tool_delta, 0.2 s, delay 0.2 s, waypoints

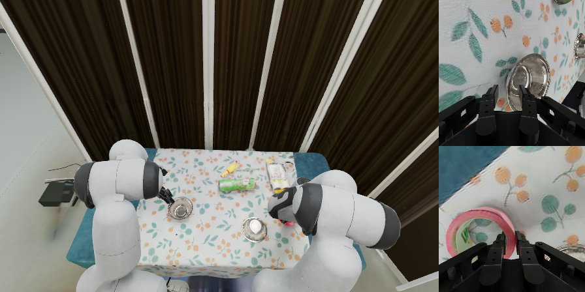R 366 1071 505, 0 100 0, -66 -1 -75, 15. L -233 1057 595, 53 81 -25, 71 -59 -38, 34. Camera 1113, 2 73 69, 100 -3 0

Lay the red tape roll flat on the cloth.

R500500437500500501485 L501523434500499498504
